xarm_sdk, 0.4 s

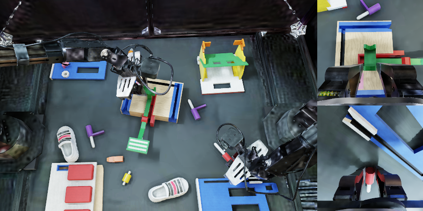R -90 -247 17, 24 24 -94, -64 77 3, 17. L 134 26 106, -12 -46 -88, -97 23 1, 19. Camera -231 -17 837, 39 0 -92, -3 -100 -1
right.set_servo_cartesian([-90.2, -247.4, 17.3, 178.3, 19.8, -140.7])
right.set_gripper_position(231)
left.set_servo_cartesian([133.9, 26.1, 105.9, 179.2, -28.6, -102.6])
left.set_gripper_position(269)

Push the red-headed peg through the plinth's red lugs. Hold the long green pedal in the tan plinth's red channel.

right.set_servo_cartesian([-90.2, -247.3, 17.4, 178.4, 19.7, -140.6])
right.set_gripper_position(0)
left.set_servo_cartesian([140.8, 11.1, 120.9, 180.4, -23.3, -102.0])
left.set_gripper_position(0)
